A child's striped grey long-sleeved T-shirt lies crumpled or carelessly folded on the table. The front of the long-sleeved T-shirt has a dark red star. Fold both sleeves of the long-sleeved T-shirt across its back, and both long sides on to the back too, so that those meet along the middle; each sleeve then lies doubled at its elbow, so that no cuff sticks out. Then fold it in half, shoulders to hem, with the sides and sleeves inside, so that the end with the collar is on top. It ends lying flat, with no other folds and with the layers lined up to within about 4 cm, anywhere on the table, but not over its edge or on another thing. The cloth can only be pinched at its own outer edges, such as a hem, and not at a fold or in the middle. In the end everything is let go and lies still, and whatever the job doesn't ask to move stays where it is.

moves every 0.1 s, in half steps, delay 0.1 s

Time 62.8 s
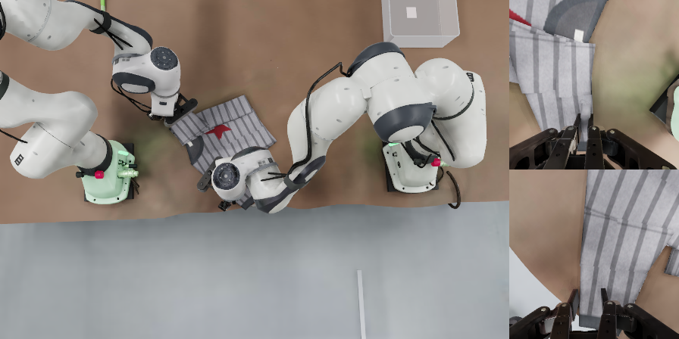C580 R483825284501600498556501583035e571687322 L421817354477596487430474434012e353667355

R477518495
R477518495
R477518495
R480518498
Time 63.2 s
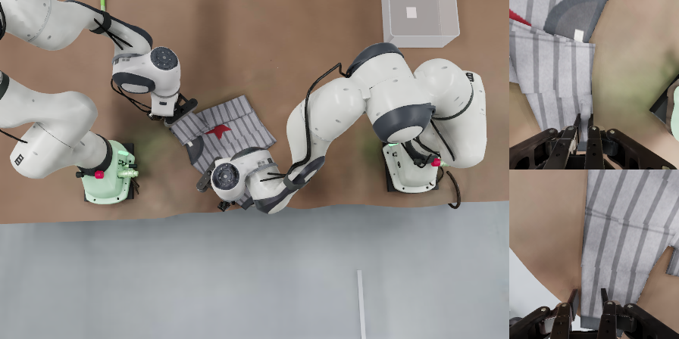C580 R482825284500600498557502582035e570688322 L421817354477596487430474434012e353667355

R486514501
R492508502
R497504505
R503504507
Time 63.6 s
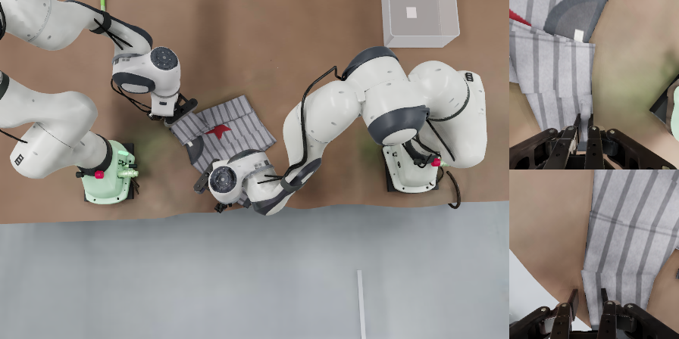C580 R479826283499600499558502582035e569690322 L421817354477596487430474434012e353667355

R504504505
R506504506
R506504506
R506504506
R504502505501496498466
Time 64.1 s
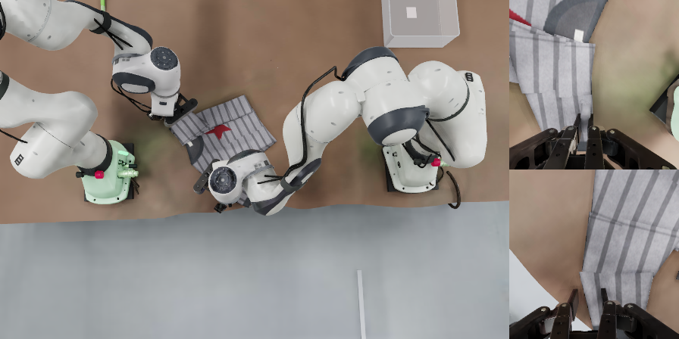C580 R479827283499600499557501582035e569690321 L421817354477596487430474434012e353667355

R504500505501494498466
R503500502501492498468
R507500497499490497485
R506496494498488499488
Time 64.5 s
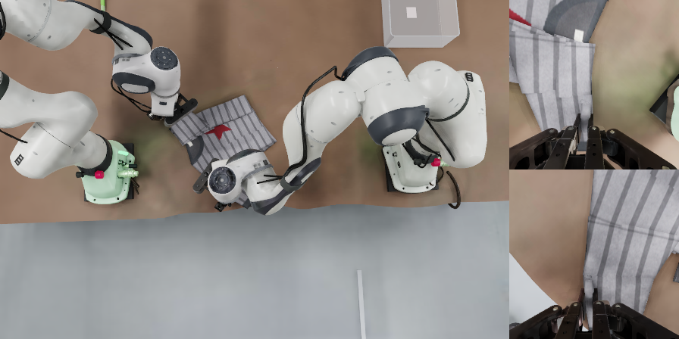C580 R479826284499600500557500582012e568690322 L421817354477596487430474434012e353667355

R504496493498486499488
R506496494498488499488
R505496496497490498490
R505496496497492498490
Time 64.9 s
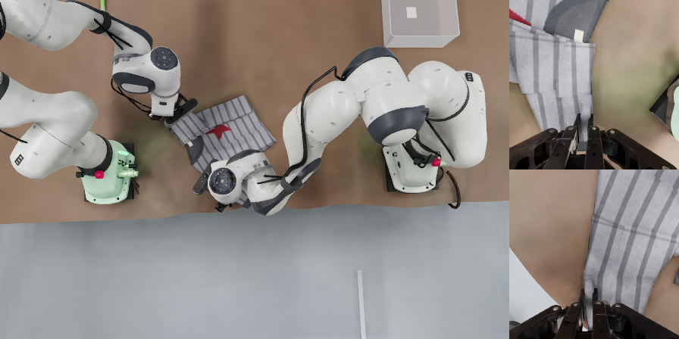C580 R479826284499600501554500584012e568690321 L421817354477596487430474434012e353667355

R505496496497494498490
R505496496497494498490
R505496496
R505496496
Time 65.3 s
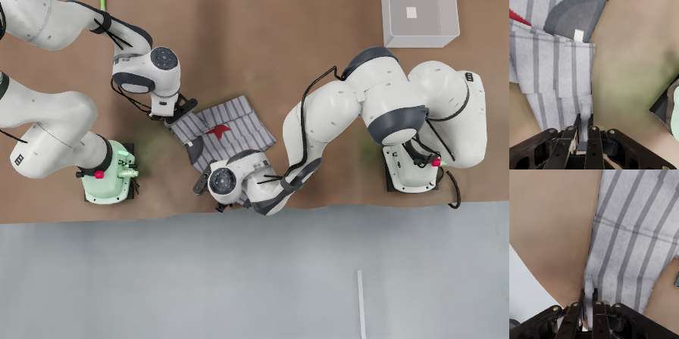C580 R479826284499600500552500586012e568690322 L421817354477596487430474434012e353667355

R505496496
R502496497
R500496496
R500496496
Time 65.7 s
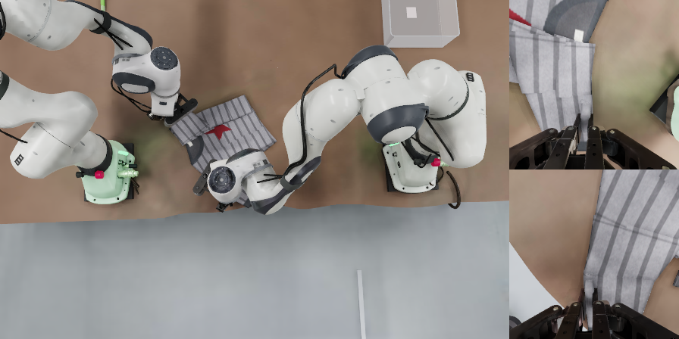C580 R480826284500600500551500586012e568690323 L421817354477596487430474434012e354667355

R500496496
R499496497
hold
hold
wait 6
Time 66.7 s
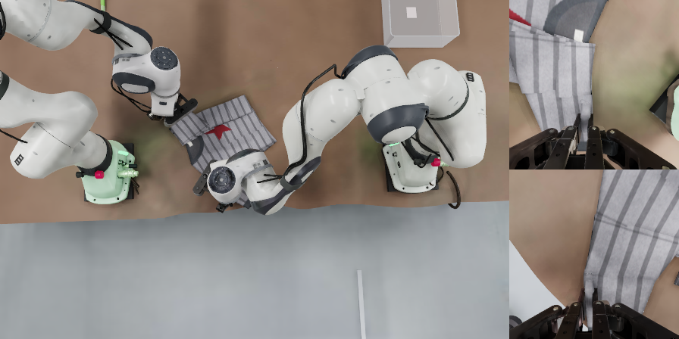C580 R480826283500600499551501586012e569690322 L421817354477596487430474434012e354667355

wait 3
R514472504501504503490 L509478501
R526446507500506504490 L518458501
R540422508499510506490 L524440503498498499490
R554408512499512506490 L528430508495496497490
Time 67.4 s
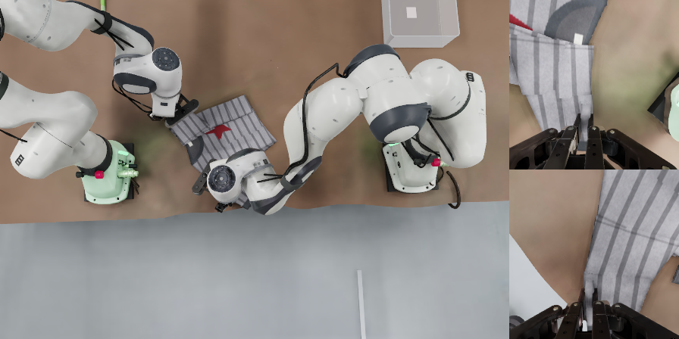C580 R479821283499600498553502585012e572687323 L423813353475596488429474434012e353667353

R565404516499512506490 L533422504492494493490
R570406519499514506490 L538416499491494492490
R577408519499512506490 L540410492490492489490
R582408519499512506490 L542404488491490488490
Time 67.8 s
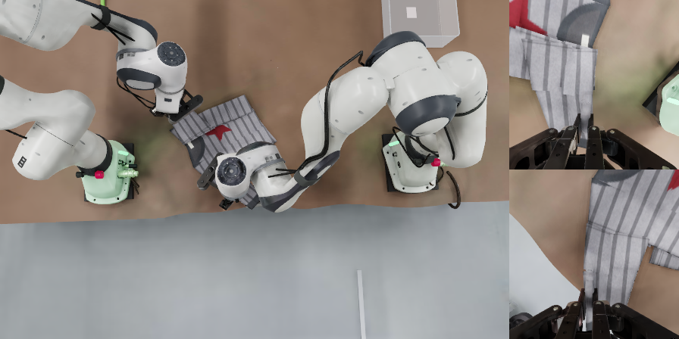C580 R486807284496600496556506582012e582676323 L427804354475596489430474433012e349667351

R589406519499508506490 L543398484494486487490
R594404519499504506490 L544394482496484488490
R597402521499502506490 L542392481497480489490
R598402524499502506490 L542390481498480487490
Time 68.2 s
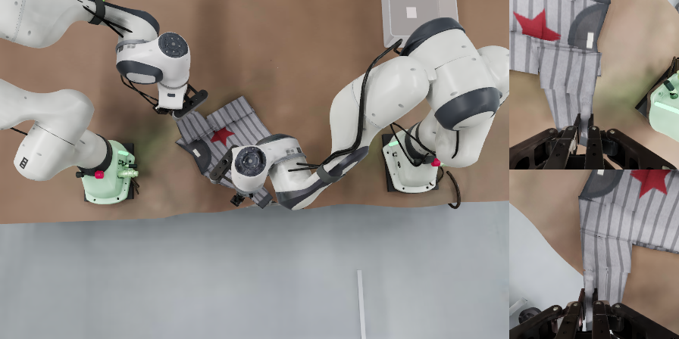C580 R496792284494599492559510580012e597666322 L434792351478597487432475431012e343669352

R598402527499500506490 L540390480500478488490
R599402530 L537390481499478490490
R598402531501496505490 L533388476501476491490
R598402531501492505490 L533388473500474493490
